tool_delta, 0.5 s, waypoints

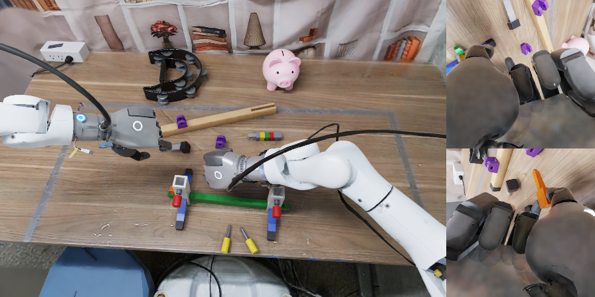R -4 722 390, -2 74 68, 100 2 1, 13, tips -33 -154 231, -34 -175 231, -9 -140 134, 11 -142 126, 27 -153 114. L -169 634 391, 0 95 30, 90 -13 41, 26, tips -39 151 227, -39 184 227, -13 148 138, 9 151 137, 24 157 119. Camera 786, 0 85 53, 100 0 0

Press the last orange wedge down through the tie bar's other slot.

R526575376501468556487t500500500l500500500 L500500500500500500502t500501500i500500500
